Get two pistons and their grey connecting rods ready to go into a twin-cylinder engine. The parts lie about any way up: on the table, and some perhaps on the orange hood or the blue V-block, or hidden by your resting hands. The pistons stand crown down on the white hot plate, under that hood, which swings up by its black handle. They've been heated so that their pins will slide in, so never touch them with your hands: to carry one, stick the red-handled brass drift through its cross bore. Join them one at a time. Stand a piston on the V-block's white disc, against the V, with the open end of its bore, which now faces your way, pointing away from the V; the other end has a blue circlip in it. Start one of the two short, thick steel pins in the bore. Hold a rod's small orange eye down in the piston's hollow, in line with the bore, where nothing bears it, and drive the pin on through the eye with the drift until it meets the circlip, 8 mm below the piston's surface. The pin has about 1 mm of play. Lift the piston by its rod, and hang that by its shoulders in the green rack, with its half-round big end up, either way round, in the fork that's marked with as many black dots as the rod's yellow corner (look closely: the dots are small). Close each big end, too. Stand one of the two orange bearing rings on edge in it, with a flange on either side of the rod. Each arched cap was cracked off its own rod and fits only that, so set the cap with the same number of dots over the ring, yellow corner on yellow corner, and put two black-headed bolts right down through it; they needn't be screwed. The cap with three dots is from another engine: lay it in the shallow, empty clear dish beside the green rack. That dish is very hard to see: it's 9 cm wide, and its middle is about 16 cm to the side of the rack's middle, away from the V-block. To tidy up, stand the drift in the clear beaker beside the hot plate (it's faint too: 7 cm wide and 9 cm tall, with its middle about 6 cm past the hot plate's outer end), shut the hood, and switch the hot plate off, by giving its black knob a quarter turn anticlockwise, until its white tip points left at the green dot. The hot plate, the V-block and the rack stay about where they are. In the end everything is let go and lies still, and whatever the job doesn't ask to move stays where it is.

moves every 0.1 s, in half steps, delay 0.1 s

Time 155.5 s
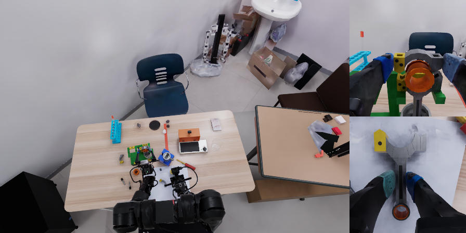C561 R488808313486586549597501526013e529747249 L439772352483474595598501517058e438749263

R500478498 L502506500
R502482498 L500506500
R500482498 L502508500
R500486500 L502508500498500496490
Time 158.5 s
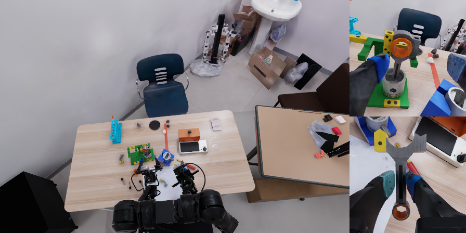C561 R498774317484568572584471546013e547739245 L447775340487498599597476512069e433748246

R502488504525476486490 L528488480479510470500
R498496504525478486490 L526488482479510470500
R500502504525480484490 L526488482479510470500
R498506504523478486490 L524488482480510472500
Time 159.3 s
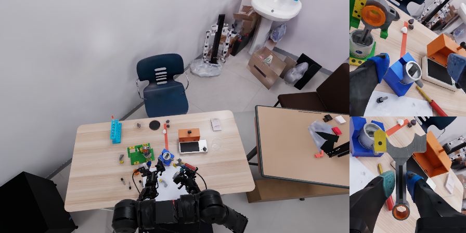C561 R497770321469541586558437551013e556734247 L458771333508530595580441512069e427745237

R475502514525480486490 L523486484480510472500
R471502515525480486490 L522488482478510472500
R468500517525478486490 L522488482478510472500
R473500516523482490490 L524486482479510470500
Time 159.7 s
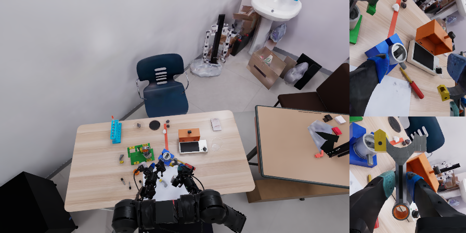C561 R492770323459528587543422546013e555735249 L463768330522542588567428517069e426744236

R475500514521486492490 L523486484479510470500
R481502510515488493490 L523486484478508472500
R485502509508492495490 L523486484480508472500e525506492
R492500505506496497490 L513488491489506483500e533506489
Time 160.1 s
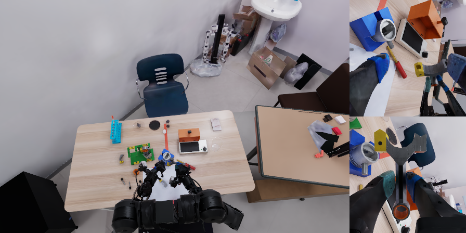C561 R488770326452520585534414539013e553737252 L469766326538549579552419526069e426744236

R494500501 L511490493489504485500
L513492491487504483500
L515488493490504481500
L508490497495504488500e535506495
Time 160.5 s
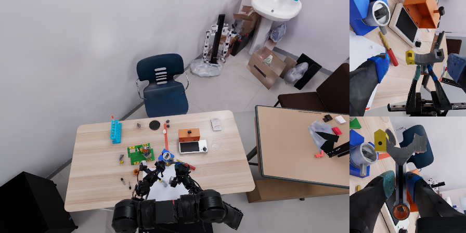C561 R488770326452519585532413538013e553738253 L472765324546551573543415531069e430745235

L508490497493504489500e541506496
L509494493489502487500
L511494493489504487500
L513492493489504485500
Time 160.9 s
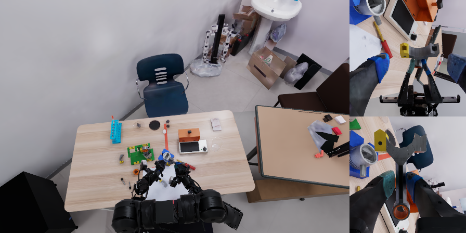C561 R488770326451519585532413538013e553738253 L474763323553551568537414535069e435746235

Re495502492 L508492497495502490500e528504500
Re495502492 L502494498e528502496
R504502500
hold
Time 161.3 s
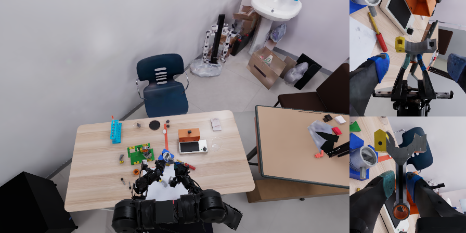C561 R487769326451518585533413538013e552738252 L475762323557550566532413538069e438746236

hold
hold
hold
hold
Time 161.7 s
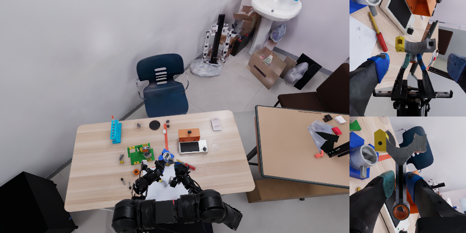C561 R487770326451519585532413538013e552738252 L475762323557550566532413538069e438746235

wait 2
L509508511502500500506
L515516517502500500506
L517520518
L515514515
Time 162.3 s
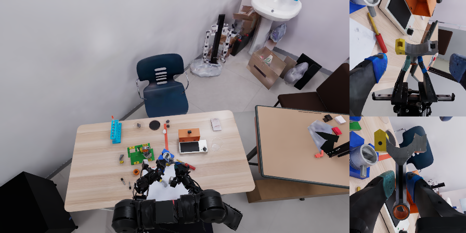C561 R487770326451519585532413538013e552738252 L476764324557549566532413537075e440747236

L509508511
L507506511
L509508513
L511508513
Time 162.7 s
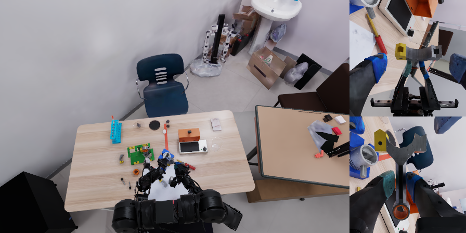C561 R487770326451519585532413538013e552738252 L478766326557549566532413538075e441747238

L511508513
L507506511
L505504507
L502502504
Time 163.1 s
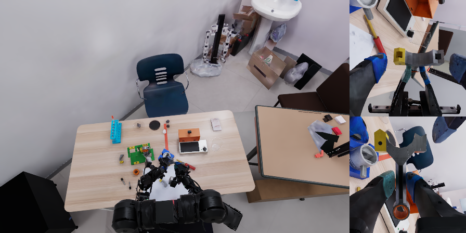C561 R487770326451519585532413538013e552738252 L480767328557549566532413538075e442748240

L502500504
hold
hold
hold
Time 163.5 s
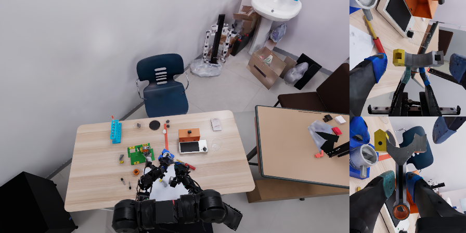C561 R487770326451519585532413538013e552738252 L480767328557549566532413537075e442748240

hold
L500500500500500500460
L500500500500500500460
L500502500500500500460
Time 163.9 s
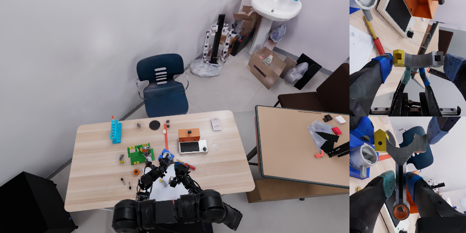C561 R487770326451519585532413538013e552738252 L480767328557549566532413537060e442748240

L500500500500500500460
L500500500500500500460
L500500500500500500460
hold
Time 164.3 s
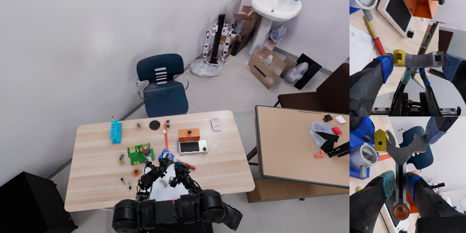C561 R487770326451519585532413538013e552738252 L480767328557549566532413537058e442748240

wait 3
R500500500498500500519
R500500500498500500519
R502500500500500500514
hold
hold
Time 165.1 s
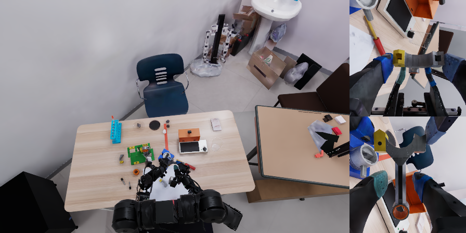C561 R487770326451519585532413538030e553738252 L480767328557549566532413538058e442748240

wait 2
R518494477498502502500
R534490453
R535492449
R535496473484500501500 L498500500513502511490
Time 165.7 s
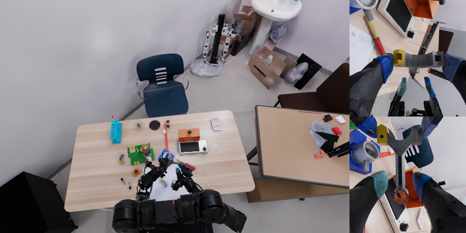C561 R491768320451519585534414539030e556734249 L480767328557549566532413538058e442748240

R541498492471500506500 L496500502526502522490
R542496506469500507500e538458505 L496506498526502524490
R539498507469500507500e533460509 L498506496526502524490
R535496511469502507500 L496506498526502524490e467494489
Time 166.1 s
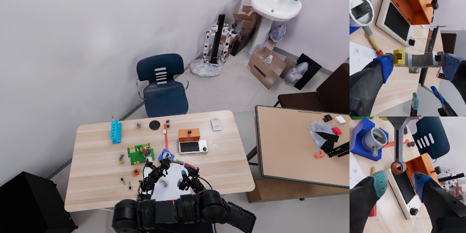C561 R500769319451534580538425555030e564726249 L479766330550544574545413521058e440747238

R529496511469500505500 L498506496526502524490e464494493
R523496512469500505500 L498506498528504527490
R519498512467500505500 L498504498528504525490
R517500516469502505500 L496508498526502524490
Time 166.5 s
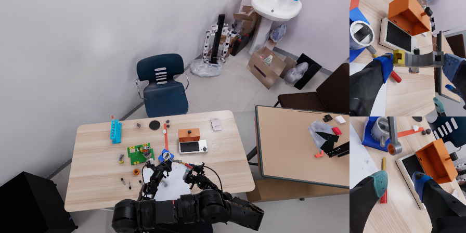C561 R505769320450551570543444571030e569719253 L478766330544536583561420502058e435747237

R517502518469502505500 L496506498526502524490
R513516517469502507500 L498504500528502525490
R510528519471502506500 L496502502530504525490
R514552523471504506500 L498504502528508523490
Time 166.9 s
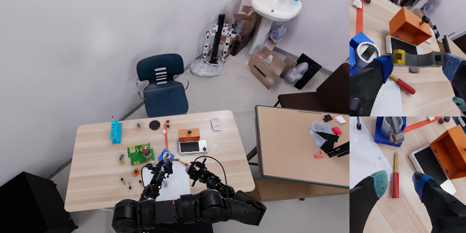C561 R507771322446563556546465582030e570718257 L478766331539524589574434486058e433746236

R510566525471504506500 L496504502528508523490
R509546515482504502500 L496502502517504514490
R505546514486502503500 L496502502513506509490
R501562512482500504500 L498498504521508512490
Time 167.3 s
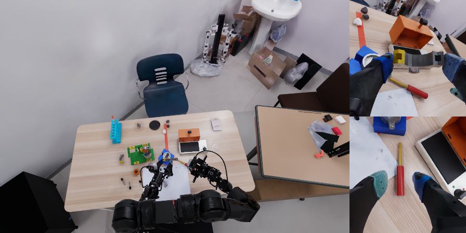C561 R509781326445569547549481585030e566725261 L477766331541515590580446473058e431746238

R505570516480502504500 L496502504521508514490
R505568516480502504500 L496502502523510516490
R504570518482502502500 L494500503526512520490
R503548512488502501500 L496502502517508514490
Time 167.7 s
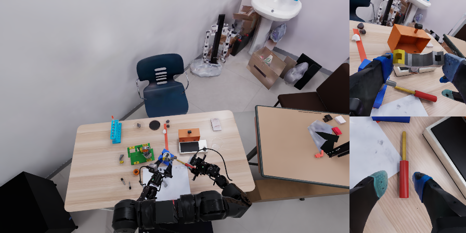C561 R510794329443573537549494587030e561732265 L477766331546505589582460459058e428746240

R501532508492502499500 L496502502519508512490
R499528506492500501500 L498500502527514516490
R500522502494498501500e498496524 L493502505530514521490
R502510502e508490519 L493500505530514521490
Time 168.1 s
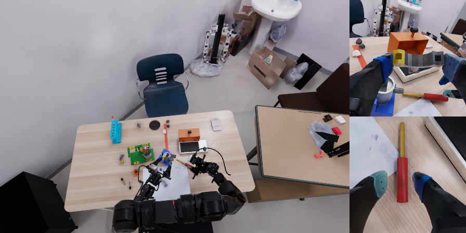C561 R509801330442574533550501587030e557735269 L476766332553495585582477447058e426746244

R506504501 L494502503528514521490
R506502501 L494502503530514521490
R504502500 L494502503528518521490
L493502505524520520490
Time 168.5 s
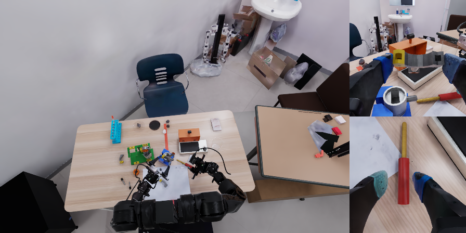C561 R509801330441574532549501587030e558734271 L476766332563486576577501436058e423746250

L491500507522520520490
Re509488513 L492500505522522522490
Re511486513 L492500505522524522490
L492500505520524522490
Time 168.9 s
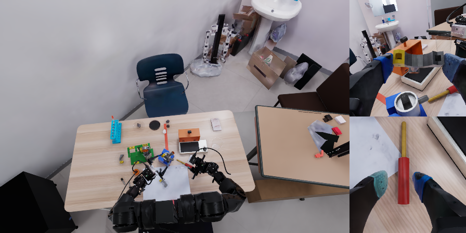C561 R509801330442575532550501587030e558733272 L475766332577485562564523426058e419744258

L492500505518524522490
L492500505518526524490
L491500507520526524490
L491498507520524522490
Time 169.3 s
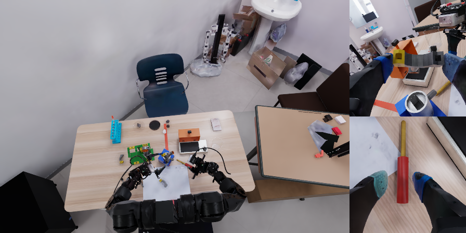C561 R509802330442575532549501587030e559733272 L475767332589491544544542420058e416741266

L491500507516524523490
L491500507514524523490
Re507490511 L489496507512524525490
Re507490511 L489498507508524527490
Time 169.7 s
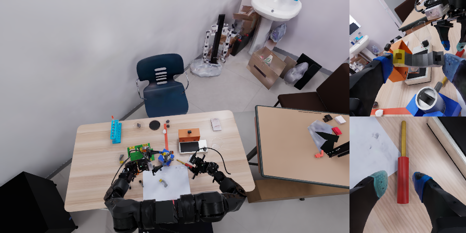C561 R509802330442575532549501587030e559732273 L474767333596503526520556420058e414737274

L489498507504522528490
L493498507501520530490
L491498507499520532490
L493494507499522532490
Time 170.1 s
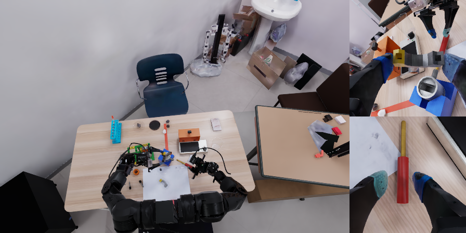C561 R509801330442575532549501587030e560731274 L472768333597523510494558419058e412732281

L493494509499520532490
L495496508497520530490
L497500506498520528490
L499502506498520526490
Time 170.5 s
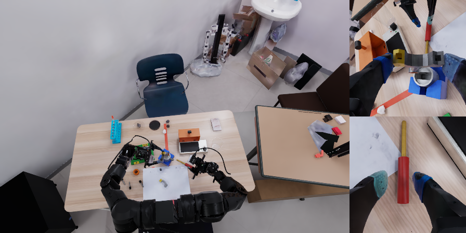C561 R509802330442575532549501587030e560731274 L470769334589546495469551420058e412726288

L498510504499512516490
Re505492508 L500514504
Re505490510 L500518500
L502518498
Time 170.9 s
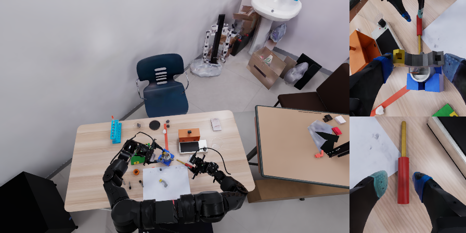C561 R509802330442575532549501587030e560731275 L470771335583554488459547422058e414723292

L502516496
L502516496
L502518496
L502512496
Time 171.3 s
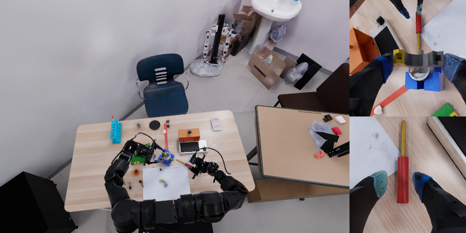C561 R509802330442575532549501587030e560730275 L470774335583554489459548422058e416724293

L503506494
L502502496
L500502496
hold
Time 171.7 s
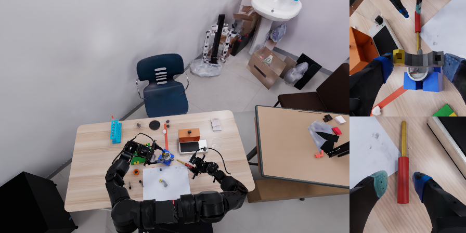C561 R509802330442575532549501587030e560730275 L470775335583554489459547422058e417725293

hold
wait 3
R492516505500500500506 L500504502500502502490
R485528509500500498506 L500508504
R482524504 L500508504
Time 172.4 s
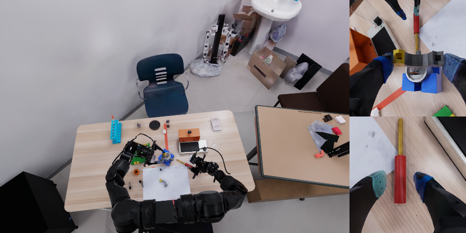C561 R509803331443575532550501587034e559731276 L470776334583554487458547422058e417725293

R486520505 L500504504
R490520505 L500506504
R486518503 L500506502
R488514503 L500506500
